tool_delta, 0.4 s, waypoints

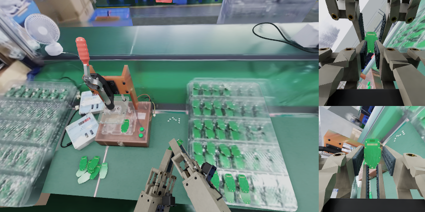R 29 408 123, -36 33 87, 53 84 -10, 31. L 7 418 99, 36 -15 92, 56 82 -9, 12. Camera 561, -5 84 54, 100 5 0

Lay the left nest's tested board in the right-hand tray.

R501500500500500500482 L500500500500500500514
